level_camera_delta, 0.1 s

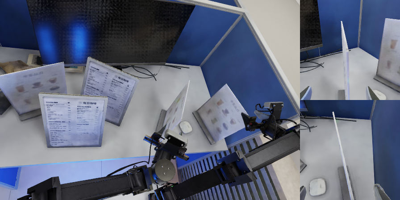R 615 550 348, -19 53 83, 97 -2 24, 74. L 277 608 257, 39 1 92, 92 -3 -38, 58. Camera 878, 25 82 51, 96 -30 0

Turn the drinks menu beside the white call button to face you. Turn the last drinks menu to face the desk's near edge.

R499524505505498499501 L514537532499500501501
